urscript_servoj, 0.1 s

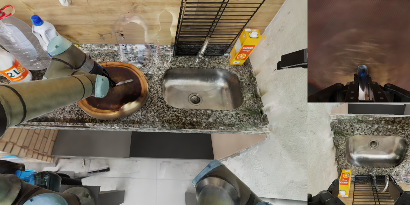R joints 45 -128 111 -96 -71 -40, 371 -358 420, 49 -1 -87, -1 100 -1, 87. L joints 78 -72 119 -150 -111 58, 544 226 64, 13 -39 -91, 95 31 0, 14. Camera 87 -6 745, 46 2 -89, 3 -100 -1
servoj([0.7927, -2.2361, 1.9442, -1.6785, -1.2343, -0.7061]) # right
rq_move(0) # right
servoj([1.3569, -1.2577, 2.0757, -2.6145, -1.9413, 1.0104]) # left
rq_move(214) # left

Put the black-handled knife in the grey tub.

servoj([1.3569, -1.2667, 2.0714, -2.6008, -1.9413, 1.0105]) # left
rq_move(255) # left
